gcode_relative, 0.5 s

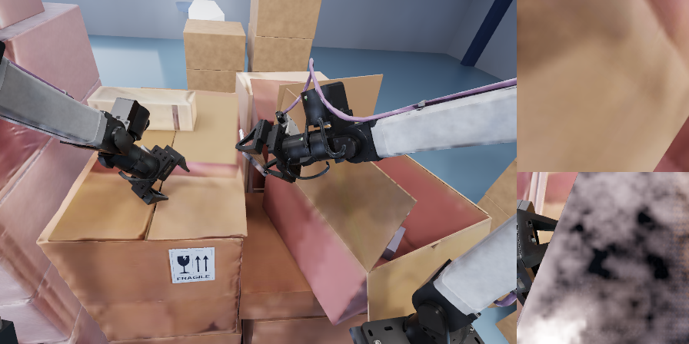R 340 -63 174, 50 68 -53, 11 -66 -74, 89. L 397 119 60, 33 -50 -80, 51 -62 60, 79. Camera -117 33 520, 75 -18 -64, -16 -98 8

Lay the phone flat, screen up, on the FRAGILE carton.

T1 G91 G1 X4.0 Y32.2 Z-15.3 A16.5 B8.0 C-2.7 S48.3
T2 G91 G1 X-15.6 Y-15.0 Z13.2 A-17.8 B1.7 C2.9 S84.3
